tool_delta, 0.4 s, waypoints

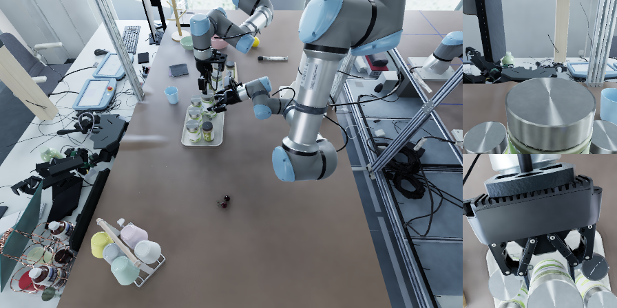R -125 750 910, 0 100 0, -22 0 -98, 80. L -126 853 905, -91 42 2, 2 0 100, 66. Camera 1018, -1 82 57, 100 1 0

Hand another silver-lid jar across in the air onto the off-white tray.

R508479487500500533460 L480498509500500500460
